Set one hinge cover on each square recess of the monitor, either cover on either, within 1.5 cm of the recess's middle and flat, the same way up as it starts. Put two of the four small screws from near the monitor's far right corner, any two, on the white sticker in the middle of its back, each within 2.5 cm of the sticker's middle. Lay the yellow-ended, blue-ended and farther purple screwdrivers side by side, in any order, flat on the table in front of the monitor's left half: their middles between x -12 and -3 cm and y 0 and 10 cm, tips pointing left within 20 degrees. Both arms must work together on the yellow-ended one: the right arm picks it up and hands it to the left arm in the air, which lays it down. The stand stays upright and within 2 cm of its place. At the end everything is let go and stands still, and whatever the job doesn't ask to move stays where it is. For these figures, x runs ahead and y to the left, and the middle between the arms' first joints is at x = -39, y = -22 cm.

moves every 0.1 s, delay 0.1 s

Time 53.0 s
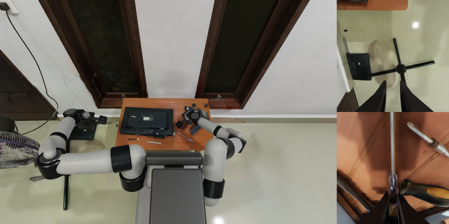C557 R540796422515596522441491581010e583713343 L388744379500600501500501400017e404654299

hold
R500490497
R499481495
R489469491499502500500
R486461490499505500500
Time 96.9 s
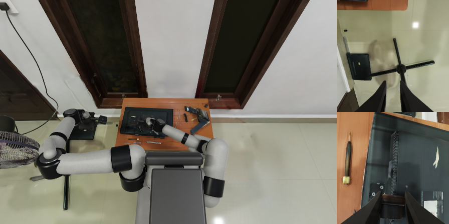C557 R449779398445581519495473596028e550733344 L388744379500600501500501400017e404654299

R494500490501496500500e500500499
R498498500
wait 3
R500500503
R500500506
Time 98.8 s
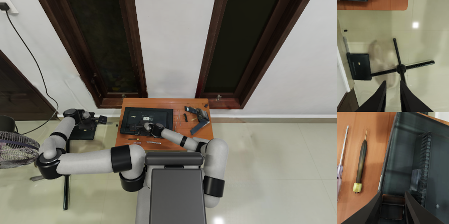C557 R449788397445582517490474596032e548735342 L388744379500600501500501400017e404654299

R500501503501501500508
R501502501
R501502501
R501502501
R502493501
R503484501
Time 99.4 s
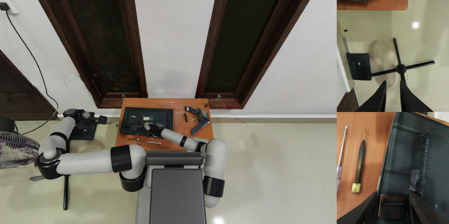C557 R448788398445581517491474596040e549734343 L388744379500600501500501400017e404654299

R509470504
R516464506
R524463509
R529462513
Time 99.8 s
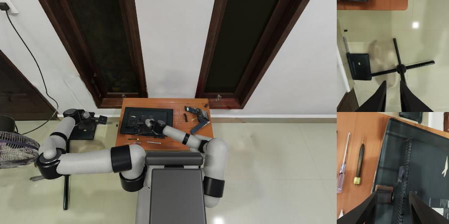C557 R453774400444581518491473596040e554731345 L388744379500600501500501400017e404654299

R533464515
R533466514
R532470513
R531472513
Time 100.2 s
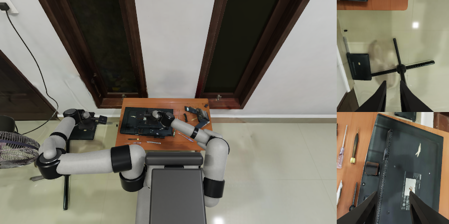C557 R466760406444581518492472596040e563725347 L388744379500600501500501400017e404654299

R518484506
R506495501
R499500496
R498501496
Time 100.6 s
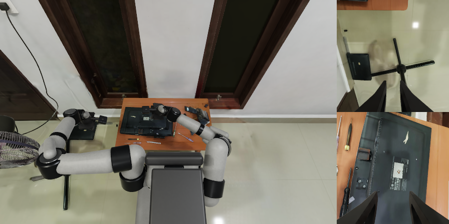C557 R471756409445581520493471596040e568722348 L388744379500600501500501400017e404654299

R498500496
R499501496
R499500496
R498500496
R498500496
R499500496
R499500496
R498500496
R498500496
R498500496
R498500496
R499501496
R499501496
R499500496
R498500496
R498500496
R498500496
R499501497
R499501496
R499500496
R498500496
R501500502499500501500e500501500
R510501519500504501500e500501500
R524502541502509501500e499502501
R540504561503514500500e498502501
R555507570503518501500e498504501
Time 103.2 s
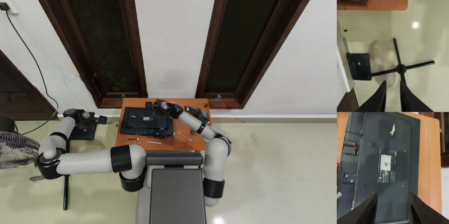C557 R481756424447580528504470595040e568722348 L388744379500600501500501400017e404654299

R570510574502521501500e498504501
R584516571501523501500e498505501
R594523561500523502500e498505500
R600530548498523502500e498506499
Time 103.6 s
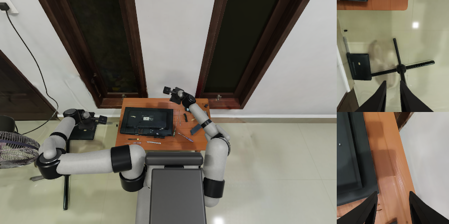C557 R515761454457578545534468588040e567724348 L388744379500600501500501400017e404654299

R602539532496523503500e498506499
R594544515495521504500e499506498
R582546501494519504500e499506497
R569545492494517505500e498506498
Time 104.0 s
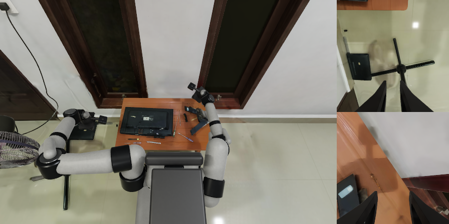C557 R556777462468580551562477575040e567726348 L388744379500600501500501400017e404654299

R552539488495513505500e499505498
R536531488496509504500e499504498
R519519492498505502500e499503499
R504506498e499502499
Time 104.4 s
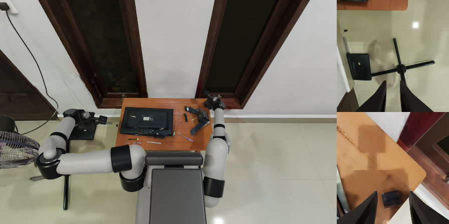C557 R574789457471581551574485565040e567727347 L388744379500600501500501400017e404654299

hold
R499499502
R500498502
R500498502
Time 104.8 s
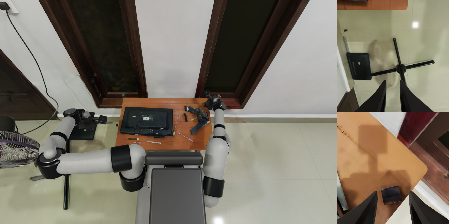C557 R573790457471581551574485565040e567727347 L388744379500600501500501400017e404654299

R500498502
R500499502
R501499502
R500498501
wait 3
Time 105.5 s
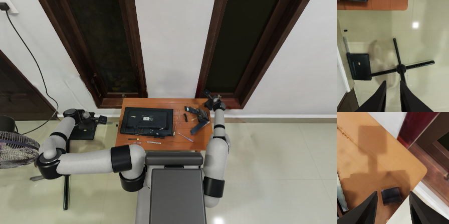C557 R573789457471581551574485566040e567727347 L388744379500600501500501400017e404654299

hold
R500503500
R500504500
R501505500
R500505500
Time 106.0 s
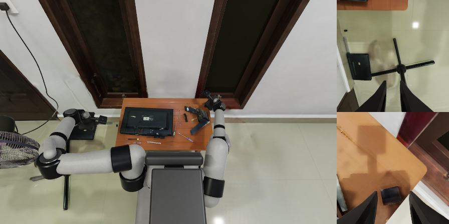C557 R573791457472581551574485565040e567727347 L388744379500600501500501400017e404654299

R500504500
R500503501
R501503501
R501503501
